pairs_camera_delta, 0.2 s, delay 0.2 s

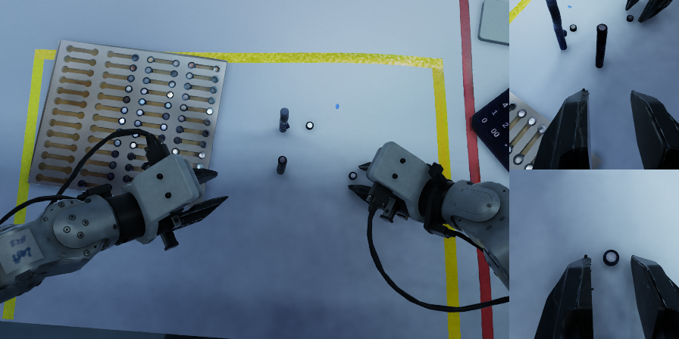R 141 13 681, -63 -20 75, 48 -86 17, 25. L -47 22 595, 76 -24 61, 43 88 -19, 25. Camera 689, -3 -19 -98

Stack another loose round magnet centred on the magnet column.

R: position x=-3 y=-1 z=+6 rotation rx=+0.4 ry=+0.5 rz=-0.4 grip=+1 | L: position x=+0 y=+0 z=+0 rotation rx=+0.0 ry=+0.0 rz=+0.1 grip=-1
